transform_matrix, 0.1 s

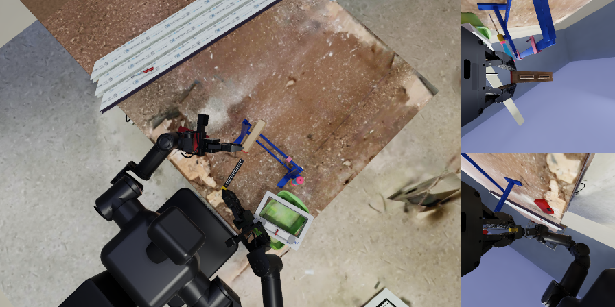R 288 9 227, 19 98 -4, -45 12 88, 9. L 452 73 315, 54 -76 37, -46 10 88, 35. Camera 247 -63 1492, 13 13 -98, 72 -69 0
right matrix: -0.873 -0.452 0.185 0.288 0.147 0.119 0.982 0.009 -0.466 0.884 -0.037 0.227; gripper: 0.009
left matrix: 0.706 -0.463 0.536 0.452 0.642 0.097 -0.761 0.073 0.300 0.881 0.366 0.315; gripper: 0.035

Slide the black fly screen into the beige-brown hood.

right matrix: -0.872 -0.451 0.189 0.293 0.151 0.119 0.981 0.014 -0.465 0.885 -0.036 0.230; gripper: 0.000
left matrix: 0.711 -0.457 0.535 0.455 0.643 0.113 -0.758 0.067 0.286 0.882 0.374 0.318; gripper: 0.000
